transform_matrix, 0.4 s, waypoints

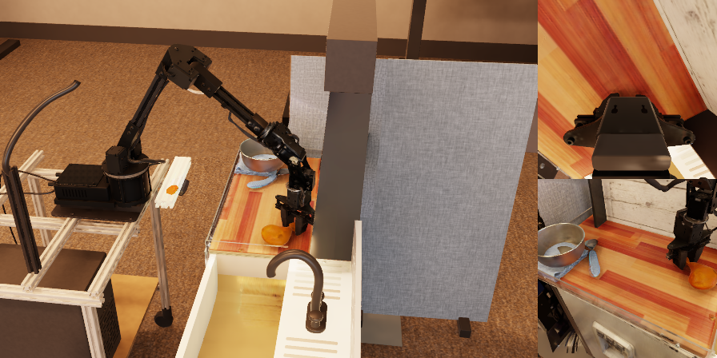R 363 -66 14, 1 0 -100, 83 -56 1, 21. Camera 433 -1088 761, -10 84 -53, 99 12 0
matrix: 0.561 0.828 0.011 0.363 0.828 -0.561 -0.005 -0.066 0.002 0.012 -1.000 0.014; gripper: 0.021

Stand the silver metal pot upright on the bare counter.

matrix: 0.610 0.792 -0.004 0.344 0.792 -0.610 -0.004 0.045 -0.005 -0.001 -1.000 0.025; gripper: 0.000
